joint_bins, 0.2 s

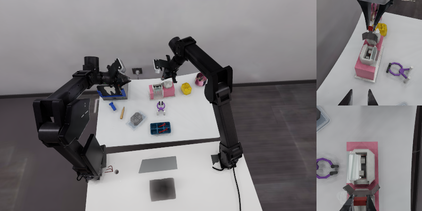R joints 21 136 126 -69 -26 -72, 448 -62 167, -2 49 -87, 100 7 1, 13. L joints -7 99 72 -26 48 48, 399 122 241, 27 -80 -54, -95 -32 0, 14. Camera -115 12 931, 46 -3 -89, -10 -100 -2

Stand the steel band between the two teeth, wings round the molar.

128 128 127 129 128 128 0 128 128 128 128 128 128 41
